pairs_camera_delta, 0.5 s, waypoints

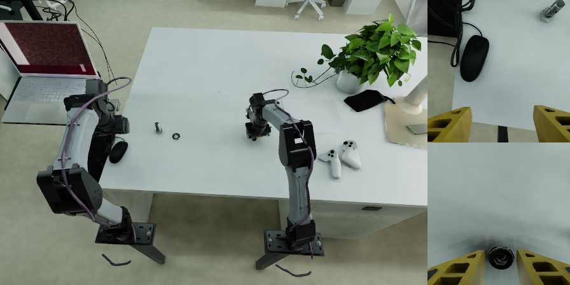R 192 -30 1116, -4 43 90, 98 -18 12, 25. L -361 -43 877, -5 25 97, 99 -9 7, 50. Camera 935, 1 -55 -83

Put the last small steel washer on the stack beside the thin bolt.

R: position x=+1 y=-20 z=-32 rotation rx=+0.7 ry=+0.0 rz=+0.3 grip=+8 | L: position x=+0 y=+1 z=-1 rotation rx=-0.2 ry=+0.0 rz=+0.0 grip=+1
